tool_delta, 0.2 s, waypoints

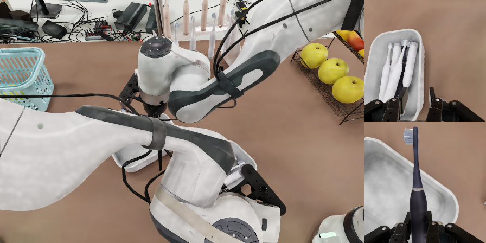R -95 665 484, -11 99 13, 34 -8 94, 25. L 134 637 208, 20 87 46, 59 26 -76, 39. Camera 769, 0 80 59, 100 0 0

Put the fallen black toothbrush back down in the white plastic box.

R506487500505490475475 L501500500499500500501
